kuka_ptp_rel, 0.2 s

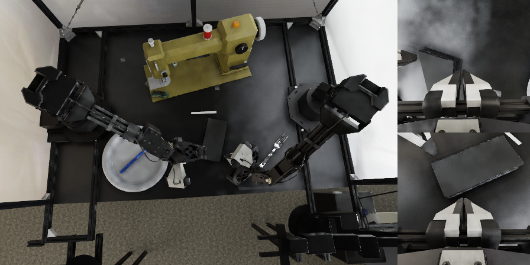R joints 49 25 26 -60 56 131, -184 -98 20, 45 56 -70, 78 -63 0, 0. L joints -28 22 17 26 36 49, -167 26 27, 9 -39 -92, 12 92 -38, 0. Camera -294 10 895, 23 0 -97, -5 -100 -1

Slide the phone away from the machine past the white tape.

R: PTP_REL {A1 -1.18, A2 -2.94, A3 5.66, A4 -2.43, A5 -1.92, A6 2.53}
R: GRIP(0.2)
L: PTP_REL {A1 2.42, A2 -1.76, A3 2.56, A4 -0.23, A5 -1.52, A6 2.18}
